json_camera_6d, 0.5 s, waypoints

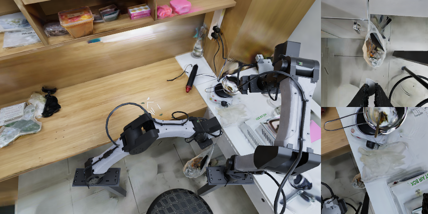R 372 -75 701, 0 10 99, 100 -1 0, 94. L 233 180 907, 38 39 84, 39 75 -53, 9. Camera 857, 0 -54 -84
{"right": {"position": [0.372, -0.075, 0.701], "rotation": [-0.009, -0.995, 0.101, 1.000, -0.010, -0.004], "gripper": 0.094}, "left": {"position": [0.233, 0.180, 0.907], "rotation": [0.836, -0.531, -0.135, 0.393, 0.753, -0.528], "gripper": 0.009}}

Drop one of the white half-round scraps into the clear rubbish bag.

{"right": {"position": [0.372, -0.075, 0.701], "rotation": [-0.009, -0.995, 0.101, 1.000, -0.010, -0.004], "gripper": 0.094}, "left": {"position": [0.270, 0.171, 0.890], "rotation": [0.820, -0.502, -0.275, 0.315, 0.797, -0.516], "gripper": 0.006}}
